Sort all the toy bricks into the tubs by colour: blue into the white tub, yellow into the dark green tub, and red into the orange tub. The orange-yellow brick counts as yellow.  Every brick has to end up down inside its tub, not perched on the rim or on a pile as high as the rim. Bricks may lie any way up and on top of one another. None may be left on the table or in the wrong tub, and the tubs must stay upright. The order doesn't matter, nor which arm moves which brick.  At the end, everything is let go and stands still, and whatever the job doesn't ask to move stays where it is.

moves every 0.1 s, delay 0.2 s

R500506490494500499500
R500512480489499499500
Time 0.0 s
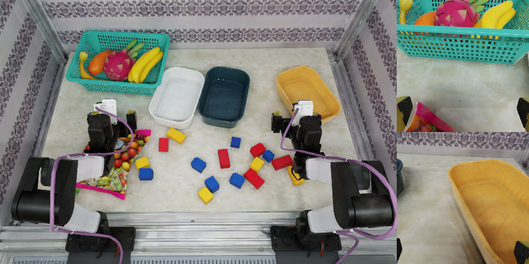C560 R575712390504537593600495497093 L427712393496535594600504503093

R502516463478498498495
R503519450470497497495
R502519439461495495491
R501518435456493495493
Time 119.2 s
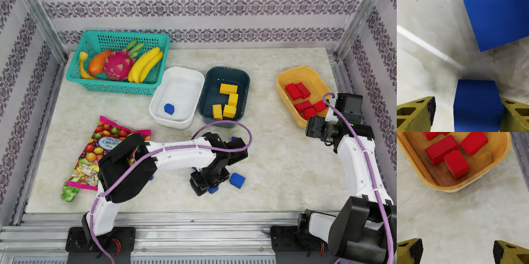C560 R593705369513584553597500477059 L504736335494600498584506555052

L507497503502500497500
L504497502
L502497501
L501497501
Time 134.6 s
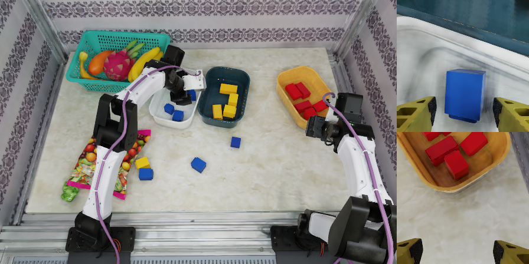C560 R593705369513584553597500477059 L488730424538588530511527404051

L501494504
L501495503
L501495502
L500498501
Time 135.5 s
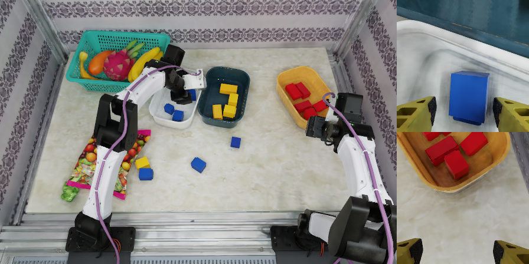C560 R593705369513584553597500477059 L488729425539587531511529405051

L488451469498502506500
L487443450498507511500
L485443435498511516500
L490458412495518522505
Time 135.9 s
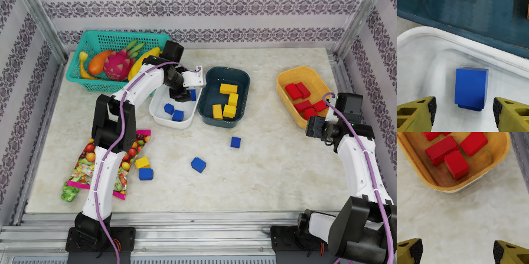C560 R593705369513584553597500477059 L487722423538587531510530405051

L495473398491523527505
L499489390488527530505
L498498390486529531500
L500504395487528527500
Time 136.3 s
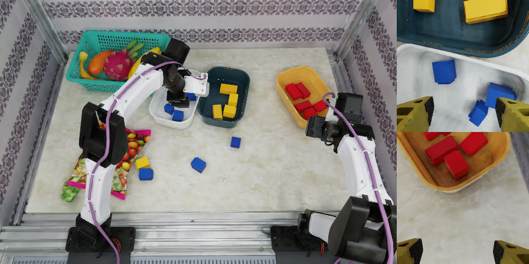C560 R593705369513584553597500477059 L489708402529592526488531406056

L501505401488526523500
L501508413491521517500
L502511424493516513500
L494515443495510510500
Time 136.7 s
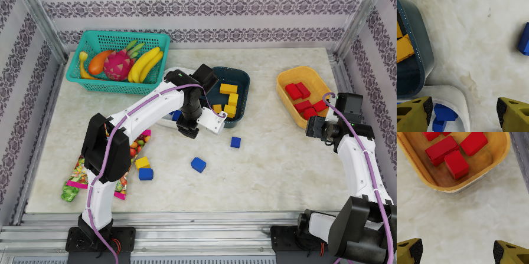C560 R593705369513584553597500477059 L497710373514599510454515412057

L489517459497506508500
L484519475496502508500
L484520485495499507500
L486512492497498505500
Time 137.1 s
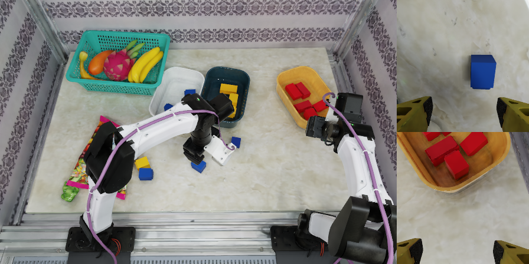C560 R593705369513584553597500477059 L500718355506600501441504419057

L486510492497498506500
L486509491497499506500
L486508491497498506500
L485508491497498506500
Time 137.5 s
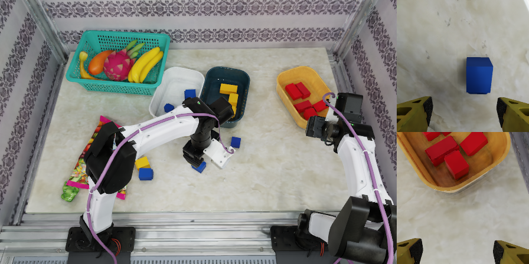C560 R593705369513584553597500477059 L500720355505600501441504420057

L485508491497498506500
L487506492497498506500
L490502495498499504500
L492500496499499503500
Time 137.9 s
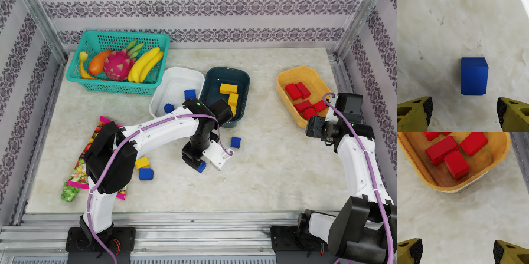C560 R593705369513584553597500477059 L498721354503600500441502419057

L493500496498499503500
L494499495498500503500
L496498497
L498498499
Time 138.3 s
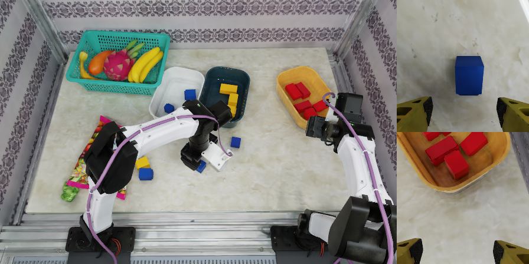C560 R593705369513584553597500477059 L497722353501600499442500419057

hold
L502498501
L502498501
L503498502
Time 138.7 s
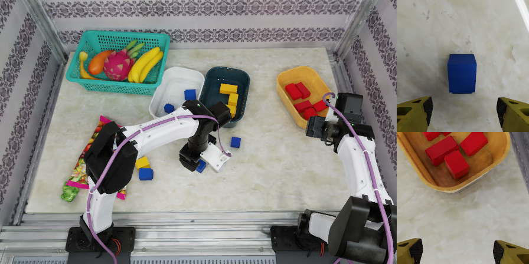C560 R593705369513584553597500477059 L496722352499600497442497419057

L503498502
L503498502
L503498502
L502499502
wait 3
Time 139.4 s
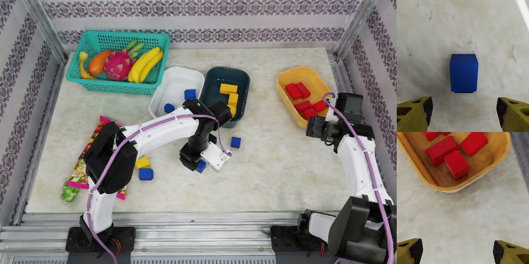C560 R593705369513584553597500477059 L496721352500600498442498419057

L502507503502499498500
L504512506503498497500
L504522506503498497500
L503530505502498497500
L501534503
L500535503501498499500
L499529501500499499500
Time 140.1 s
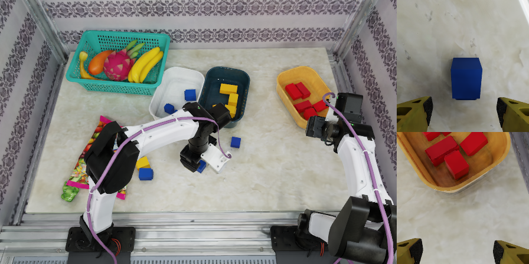C560 R593705369513584553597500477059 L496726352501600499442499419057

L499524500500499500500
L499516500
L500512501
L500510501
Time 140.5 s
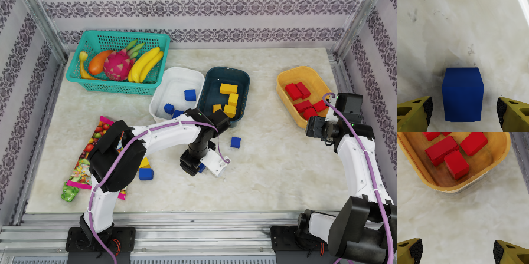C560 R593705369513584553597500477059 L496732352500600498442498419057

L499510500
L499510500
L499510500
L499508500
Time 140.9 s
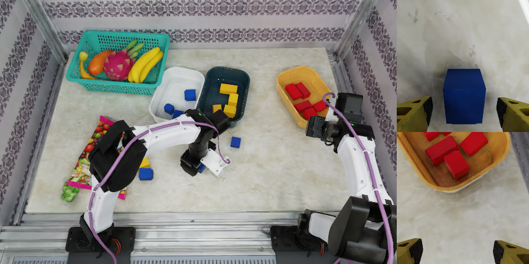C560 R593705369513584553597500477059 L496733352500600498442498419057

L500505501
L500502501
hold
hold
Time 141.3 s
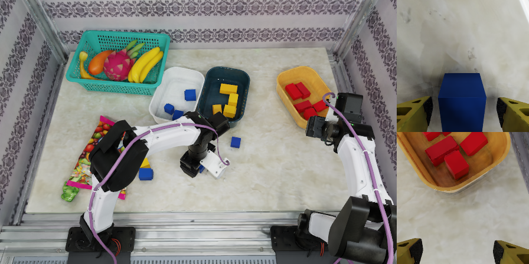C560 R593705369513584553597500477059 L496735352500600498442499419057

hold
hold
L499499500500500500460
L499499500500500500460
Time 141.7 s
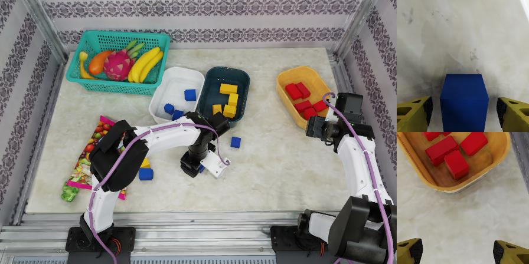C560 R593705369513584553597500477059 L496735352501600498442499418057

L499499500500500500461
L499499500500500500469
L500499500500500500469
L500499500500500500469
